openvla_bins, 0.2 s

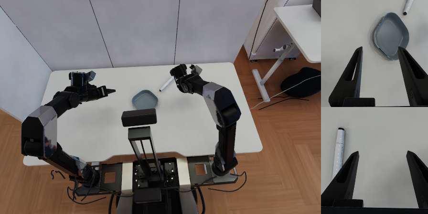R 149 -130 978, 20 -21 96, 81 58 -4, 63. L -250 -74 888, 54 -17 83, 81 -16 -56, 47. Camera 886, -1 -49 -87

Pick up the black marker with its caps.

114 121 134 129 129 132 163 137 119 132 120 136 128 120
